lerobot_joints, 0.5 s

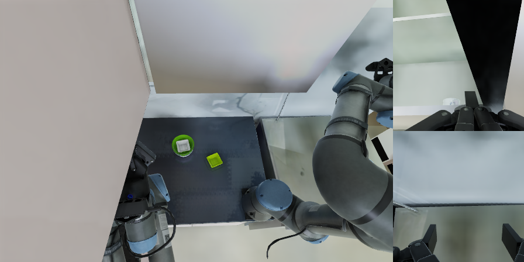R joints -129 -83 -110 -53 108 -36, 379 -670 314, 50 0 -87, 1 -100 0, 76. L joints -76 4 -157 18 84 -7, 75 157 575, 70 7 71, 9 -100 0, 0. Camera -152 4 975, 49 -3 -87, -3 -100 2
{"right_j1.pos": -128.6, "right_j2.pos": -83.0, "right_j3.pos": -109.6, "right_j4.pos": -53.4, "right_j5.pos": 108.4, "right_j6.pos": -36.2, "right_grip.pos": 87, "left_j1.pos": -75.5, "left_j2.pos": 4.4, "left_j3.pos": -156.7, "left_j4.pos": 18.0, "left_j5.pos": 84.0, "left_j6.pos": -7.3, "left_grip.pos": 0}

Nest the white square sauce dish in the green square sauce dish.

{"right_j1.pos": -128.6, "right_j2.pos": -83.0, "right_j3.pos": -109.6, "right_j4.pos": -53.4, "right_j5.pos": 108.4, "right_j6.pos": -36.2, "right_grip.pos": 76, "left_j1.pos": -74.7, "left_j2.pos": 7.2, "left_j3.pos": -155.9, "left_j4.pos": 16.0, "left_j5.pos": 78.5, "left_j6.pos": -8.6, "left_grip.pos": 0}
